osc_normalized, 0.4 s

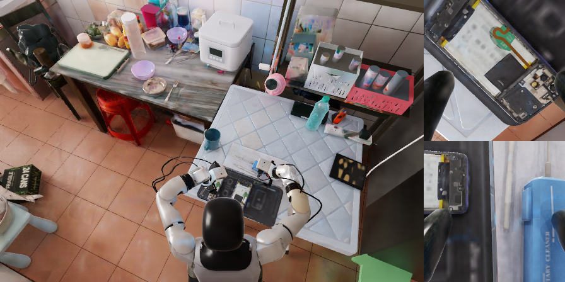R 369 -180 73, 36 52 -77, 90 -43 13, 82. L 325 43 76, 15 -25 -96, -94 -35 -5, 82. Camera -160 27 1158, 55 1 -83, -1 -100 -2

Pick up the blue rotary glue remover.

[0.074, -0.079, 0.013, 0.131, 0.021, -0.304, -1.00, -0.007, -0.007, -0.033, -0.089, -0.046, 0.429, -1.00]
